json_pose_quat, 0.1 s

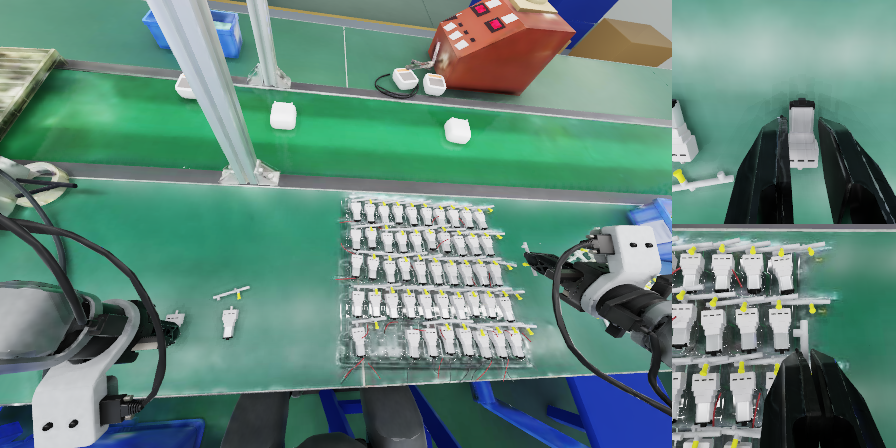R 238 -361 69, 73 -3 -68, -3 -100 0, 3. L 150 226 27, -8 -1 -100, -2 100 -1, 16. Camera 153 1 377, 44 -8 -89, -5 -100 7
{"right": {"position": [0.238, -0.361, 0.069], "rotation": [0.008, 0.916, -0.015, 0.401], "gripper": 0.003}, "left": {"position": [0.150, 0.226, 0.027], "rotation": [0.042, 0.010, -0.999, 0.006], "gripper": 0.016}}

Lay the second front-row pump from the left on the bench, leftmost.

{"right": {"position": [0.245, -0.309, 0.074], "rotation": [-0.025, 0.914, 0.070, 0.399], "gripper": 0.000}, "left": {"position": [0.149, 0.229, 0.024], "rotation": [0.043, 0.013, -0.999, 0.001], "gripper": 0.030}}
